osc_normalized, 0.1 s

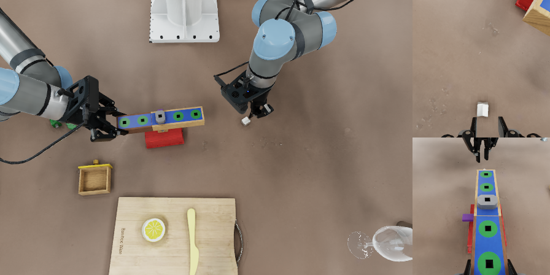R 499 -180 99, -7 64 -76, 99 11 0, 49. L 449 184 70, 1 0 -100, -80 -60 0, 33. Camera 848 10 803, -39 5 -92, 5 100 4

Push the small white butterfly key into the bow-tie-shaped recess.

[0.000, 0.000, 0.000, 0.000, 0.000, 0.000, 0.81, -0.001, -0.002, 0.001, 0.000, 0.000, 0.000, 0.25]
